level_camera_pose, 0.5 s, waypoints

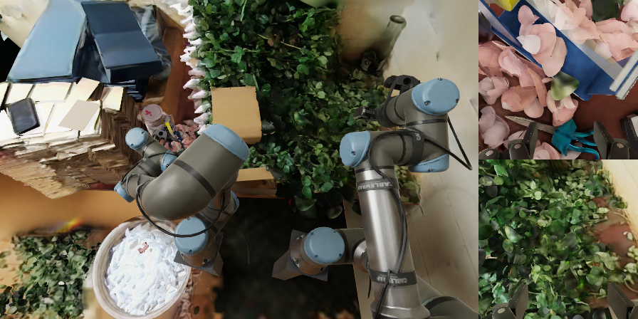R 432 661 502, 11 87 48, 97 2 -25, 87. L -329 1032 548, 10 97 22, 92 0 -40, 66. Camera 1098, 0 88 48, 100 0 0
R608665375511587548597502475087 L418758387510597522592500460066

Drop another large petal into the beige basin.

L418758388510597522591500459064
